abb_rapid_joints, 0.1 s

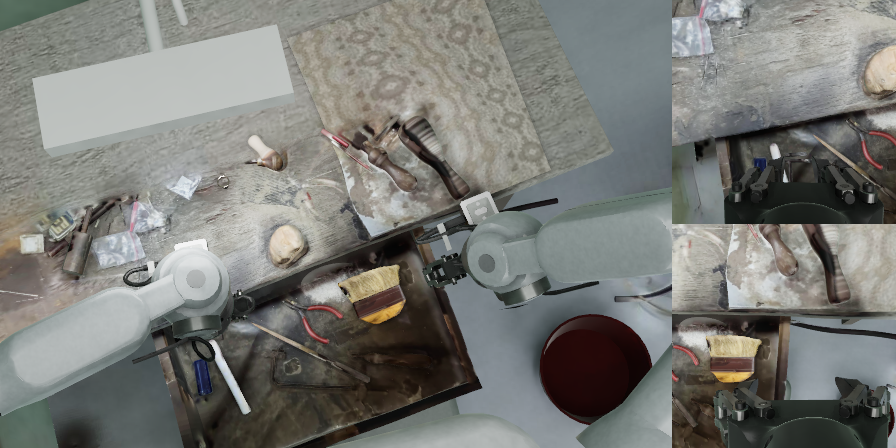R joints 52 37 -129 122 134 -10 36, 334 -256 78, 18 3 -98, 17 -99 0, 89. L joints -4 -48 69 -108 -143 19 -72, 341 111 56, 5 0 -100, -2 -100 0, 33. Camera 118 -10 1330, 25 -6 -97, -24 -97 0
T_ROB_R: MoveAbsJ [52.0,37.5,-129.0,122.4,133.6,-9.5,36.2], vmax, fine, tool0;
T_ROB_R: g_MoveTo 89.0;
T_ROB_L: MoveAbsJ [-3.7,-48.1,69.3,-107.5,-143.4,19.0,-71.8], vmax, fine, tool0;
T_ROB_L: g_MoveTo 33.2;

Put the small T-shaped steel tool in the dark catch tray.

T_ROB_R: g_MoveTo 89.4;
T_ROB_L: MoveAbsJ [-2.1,-49.6,72.1,-107.9,-138.7,20.7,-69.5], vmax, fine, tool0;
T_ROB_L: g_MoveTo 0.0;
